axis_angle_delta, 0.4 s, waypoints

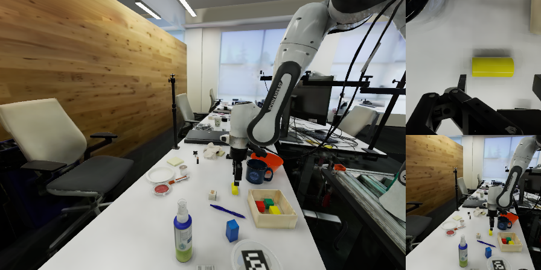R 486 -146 65, 0 0 -100, -14 99 0, 80. Camera 481 467 486, 24 -91 -33, -96 -26 1

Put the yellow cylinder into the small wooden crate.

position: 0.7 -0.4 -2.7; rotation: -0.16 -0.89 -0.43 1.3; gripper: 8.0
